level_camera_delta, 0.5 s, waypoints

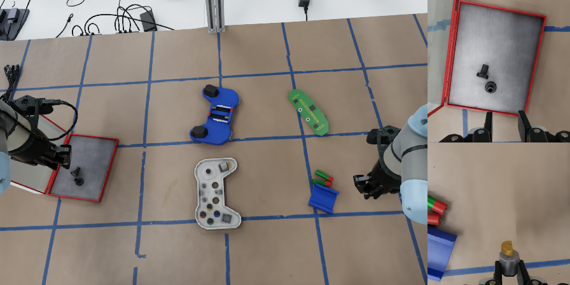R 359 759 192, 3 99 -13, 100 -4 -5, 19. L -425 671 256, 0 100 0, 100 0 4, 30. Camera 823, -5 91 42, 100 6 0

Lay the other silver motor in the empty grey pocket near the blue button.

R500488500513554499481 L500500500501500500500
